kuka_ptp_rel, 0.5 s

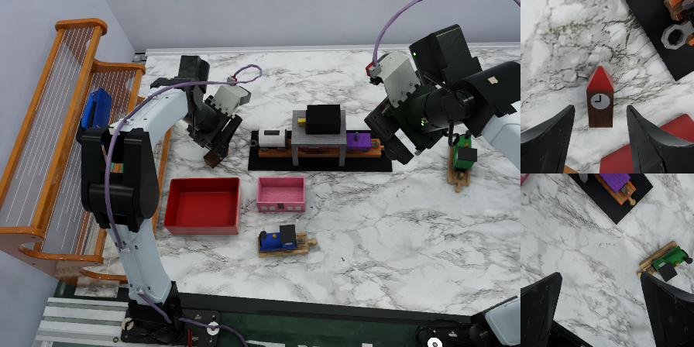R joints 27 85 89 -61 -4 -21, 310 -149 224, 43 31 -85, 72 -68 11, 83. L joints -5 113 86 -45 11 32, 412 254 45, 27 -21 -94, -62 -79 0, 53. Camera -128 5 865, 49 14 -86, 8 -99 -12

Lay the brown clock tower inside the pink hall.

R: PTP_REL {A1 0.21, A2 0.00, A3 -0.01, A4 0.06, A5 0.11, A6 0.18}
R: GRIP(84.0)
L: PTP_REL {A1 -0.36, A2 1.25, A3 -1.52, A4 2.76, A5 0.15, A6 -0.52}
L: GRIP(52.1)
